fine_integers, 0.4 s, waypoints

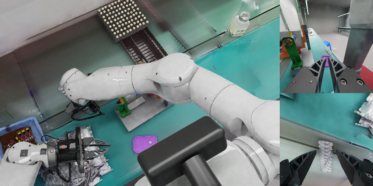R 466 114 32, 20 8 -98, -36 93 0, 57. L 235 102 129, -31 -92 -24, -95 32 0, 16. Camera 37 84 1071, 31 -17 -93, -48 -88 0
46562,11407,3220,-5403,28824,623,5704,23499,10250,12930,11118,-15504,8676,1553

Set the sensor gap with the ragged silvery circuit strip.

46949,11551,2080,-5407,28838,602,5570,23523,10255,12938,11122,-15504,8673,1552
